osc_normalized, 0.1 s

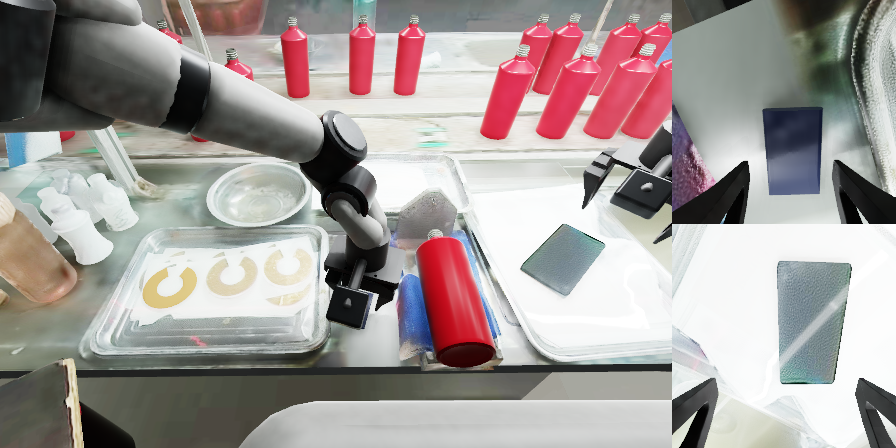R 406 -342 139, -1 0 -100, 76 65 0, 89. L 348 27 26, -9 4 -100, 31 95 1, 50. Base. Camera 66 63 467, 71 0 -70, 0 -100 -1

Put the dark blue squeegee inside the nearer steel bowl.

[0.000, 0.000, 0.000, 0.000, 0.000, 0.000, -1.00, -0.005, 0.001, -0.011, -0.001, 0.004, 0.001, -0.13, 0.000, 0.000, 0.000]
